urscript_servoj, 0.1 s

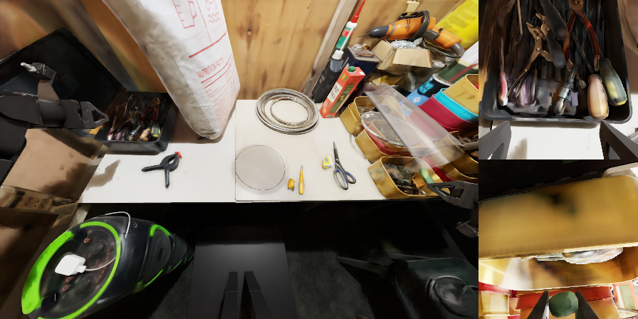R joints -56 102 108 -89 82 -8 -2, 348 -623 104, 62 -6 -78, 20 98 8, 19. L joints 6 -60 3 106 59 13 -65, 544 458 219, 67 0 -74, 1 -100 0, 67. Torso joints 48. Base. Camera 220 26 512, 51 -3 -86, -2 -100 2
servoj([-0.9856, 1.7808, 1.8811, -1.5605, 1.4280, -0.1442, -0.0317]) # right
rq_move(207) # right
servoj([0.1079, -1.0401, 0.0491, 1.8483, 1.0248, 0.2186, -1.1323]) # left
rq_move(83) # left
set_torso([0.048])
set_base([0.000, 0.000, 0.0000])

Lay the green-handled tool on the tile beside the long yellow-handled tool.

servoj([-0.9856, 1.7964, 1.8647, -1.7544, 1.4325, 0.0755, -0.0137]) # right
rq_move(255) # right
set_base([0.000, 0.000, 0.0003])
